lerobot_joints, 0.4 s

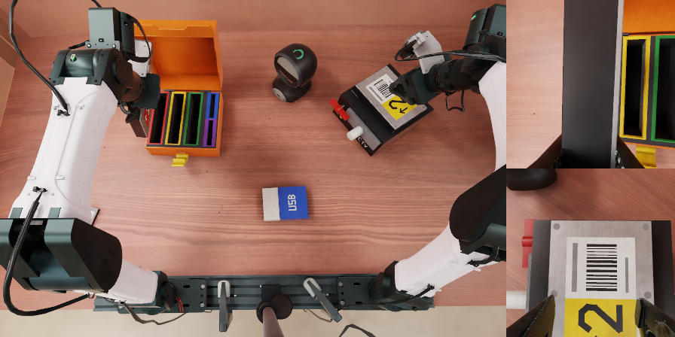R joints -15 110 98 -56 -24 -44, 448 -304 186, 44 29 -85, 55 -84 -1, 51. L joints -1 100 94 -59 -10 7, 417 276 217, 41 16 -90, -6 -98 -20, 26. Camera 58 28 787, 31 1 -95, -1 -100 -2
{"right_j1.pos": -14.6, "right_j2.pos": 109.6, "right_j3.pos": 97.5, "right_j4.pos": -55.7, "right_j5.pos": -23.5, "right_j6.pos": -43.7, "right_grip.pos": 56, "left_j1.pos": -1.0, "left_j2.pos": 100.4, "left_j3.pos": 93.9, "left_j4.pos": -59.2, "left_j5.pos": -10.2, "left_j6.pos": 7.5, "left_grip.pos": 29}

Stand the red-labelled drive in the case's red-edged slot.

{"right_j1.pos": -14.6, "right_j2.pos": 109.6, "right_j3.pos": 97.5, "right_j4.pos": -55.7, "right_j5.pos": -23.5, "right_j6.pos": -43.7, "right_grip.pos": 55, "left_j1.pos": -0.3, "left_j2.pos": 98.4, "left_j3.pos": 84.1, "left_j4.pos": -49.0, "left_j5.pos": -6.5, "left_j6.pos": 8.7, "left_grip.pos": 0}
